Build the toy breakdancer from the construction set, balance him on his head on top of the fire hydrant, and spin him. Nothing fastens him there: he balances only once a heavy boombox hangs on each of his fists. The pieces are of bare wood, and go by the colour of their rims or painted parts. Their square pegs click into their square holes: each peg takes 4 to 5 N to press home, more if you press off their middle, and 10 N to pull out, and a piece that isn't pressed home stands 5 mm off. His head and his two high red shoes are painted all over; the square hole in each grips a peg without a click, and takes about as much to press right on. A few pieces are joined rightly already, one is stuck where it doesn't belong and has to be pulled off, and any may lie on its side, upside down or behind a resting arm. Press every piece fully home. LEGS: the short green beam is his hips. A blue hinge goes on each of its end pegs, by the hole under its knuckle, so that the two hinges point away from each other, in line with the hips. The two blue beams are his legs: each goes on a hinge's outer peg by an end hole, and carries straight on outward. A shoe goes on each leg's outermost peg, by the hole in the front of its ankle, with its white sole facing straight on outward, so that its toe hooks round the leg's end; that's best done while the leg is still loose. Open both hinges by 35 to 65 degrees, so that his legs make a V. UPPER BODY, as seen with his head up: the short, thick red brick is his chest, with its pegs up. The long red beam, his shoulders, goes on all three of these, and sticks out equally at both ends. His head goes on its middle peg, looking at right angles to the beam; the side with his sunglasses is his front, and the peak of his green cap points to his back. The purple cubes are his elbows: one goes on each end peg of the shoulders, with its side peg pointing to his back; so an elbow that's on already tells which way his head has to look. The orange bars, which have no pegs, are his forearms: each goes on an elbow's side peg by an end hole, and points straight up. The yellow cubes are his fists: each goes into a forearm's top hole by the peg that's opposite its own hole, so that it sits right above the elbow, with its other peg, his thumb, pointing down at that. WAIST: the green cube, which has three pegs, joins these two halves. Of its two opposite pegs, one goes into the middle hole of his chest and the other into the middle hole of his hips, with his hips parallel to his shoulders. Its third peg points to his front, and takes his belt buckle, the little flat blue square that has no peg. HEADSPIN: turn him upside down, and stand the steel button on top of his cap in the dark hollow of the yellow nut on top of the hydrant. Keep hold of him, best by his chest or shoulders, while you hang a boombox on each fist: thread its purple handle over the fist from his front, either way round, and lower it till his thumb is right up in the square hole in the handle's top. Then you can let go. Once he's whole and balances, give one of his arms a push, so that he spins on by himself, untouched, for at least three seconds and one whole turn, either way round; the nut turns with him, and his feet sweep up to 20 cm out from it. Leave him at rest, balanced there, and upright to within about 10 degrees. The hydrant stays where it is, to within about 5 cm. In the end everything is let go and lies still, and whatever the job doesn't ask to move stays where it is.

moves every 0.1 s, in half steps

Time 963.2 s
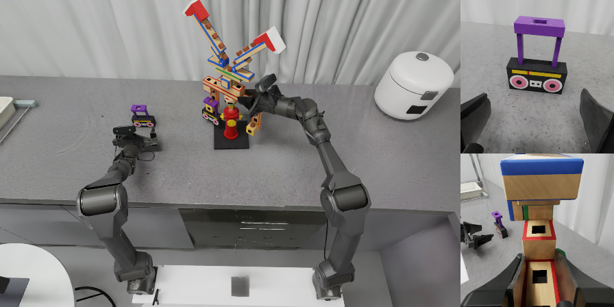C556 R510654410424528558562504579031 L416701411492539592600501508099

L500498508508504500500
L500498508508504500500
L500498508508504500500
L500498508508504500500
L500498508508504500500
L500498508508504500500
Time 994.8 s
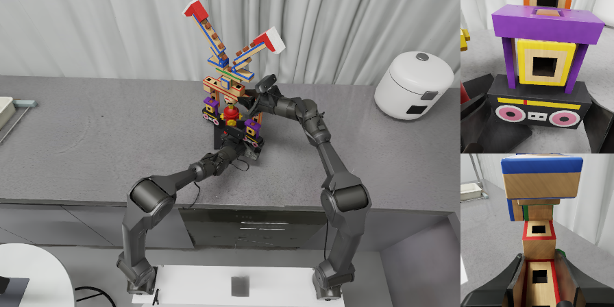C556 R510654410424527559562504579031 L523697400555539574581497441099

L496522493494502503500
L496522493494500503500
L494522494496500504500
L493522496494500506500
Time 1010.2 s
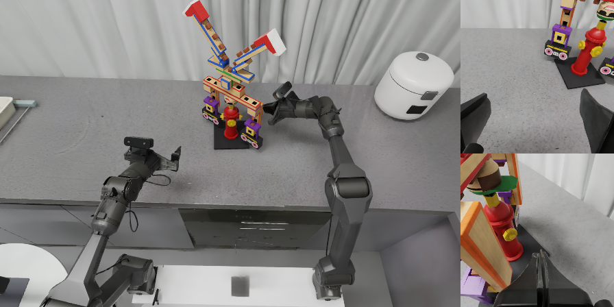C556 R532675417430550552561503579000 L452665365519551584598498480100

R499484496 L504536510489500500500
R499484496 L505536511489502500500
R500484494 L505536511489502500500
R500486494 L505536511489500500500
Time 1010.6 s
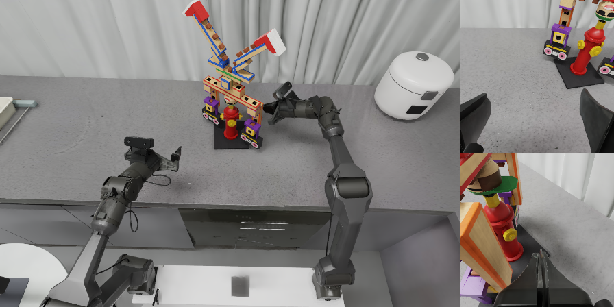C556 R532675417430550552561503579000 L453665365519551584598497479100

R499486496 L504536510487500501500
R497486494 L503536511487500501500
R500486494 L503536511487500501500
R500486494 L503536511489500500500
R500486494 L504534510489500500500
R500486494 L504534510489500500500
R499486496 L504534510489500500500
R499486496 L503534511489500500500
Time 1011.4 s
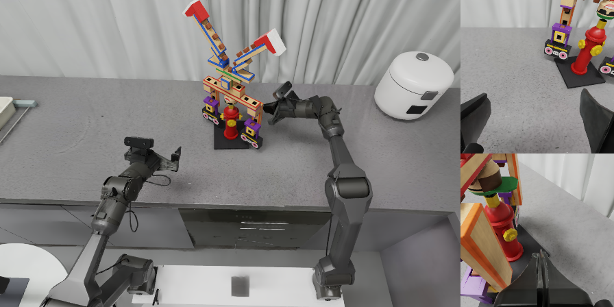C556 R532675417431550552561502579000 L452665365519552584598498479100

R499488496 L503534511489500500500
R499490496 L504534510489500500500
R499490496 L505534511489500500500
R499490496 L505534511489500500500
R499492496 L503534511489500500500
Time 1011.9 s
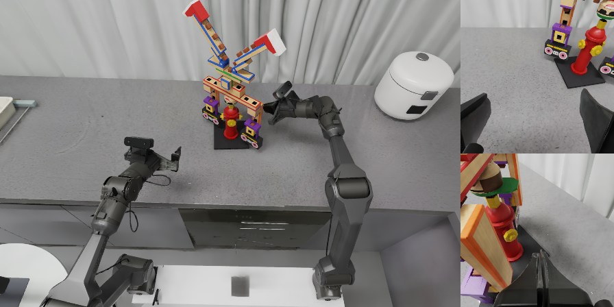C556 R532674416431550552561502579000 L452665365519552584598498479100

R497492497 L503534511490500501500
R497494497 L503534511490500501500
R499494496 L504534510489500500500
R500494497 L503534511490500501500
R500494497 L503534511490500501500
R500494497 L504534510490500501500
R500494497 L504534510490500501500
R500494497 L504534510490500501500
R499496499 L505534511489502500500
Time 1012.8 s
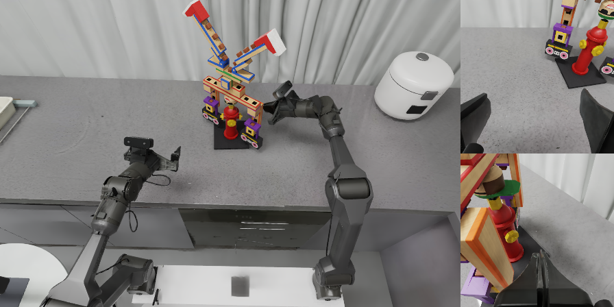C556 R532673416430549552561501579000 L452665365518552584598498480100

L505534511489502500500
L505534511489502500500
L505534511490500501500
L504534510490500501500
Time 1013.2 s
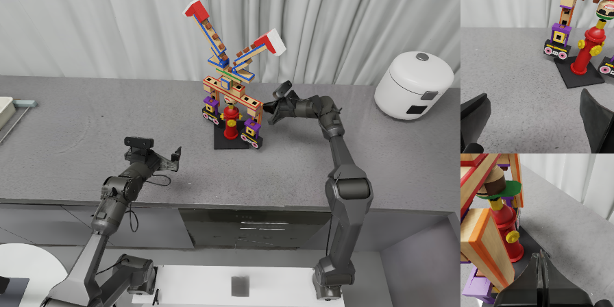C556 R531673416430549552561501580000 L452665365519552584598498479100

L503534511490500501500
L504534510490500501500
L505534511489500500500
L505534511489500500500
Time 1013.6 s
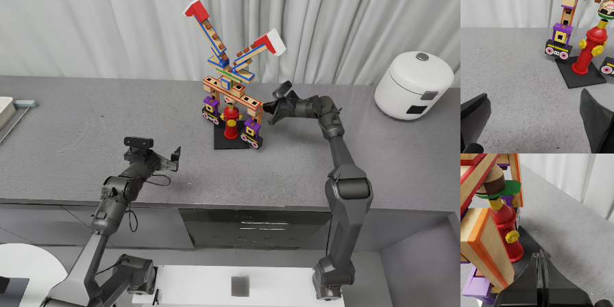C556 R531674416431550552561501579000 L452665365518552584598498480100

L505534511489502500500
L507534510489502500500
R492500486500504503500 L505534511489502500500
R484500471 L505534511490500501500
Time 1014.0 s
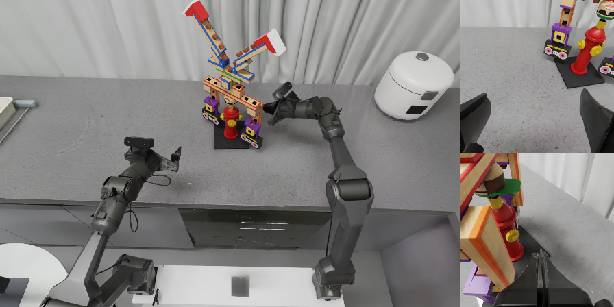C556 R531674415432550553562502578000 L453665365519552584598497479100

R466500453 L504534510490500501500
R449496438 L503534511490500501500
R434496417 L505534511490500501500
R423498402 L505534511489500500500
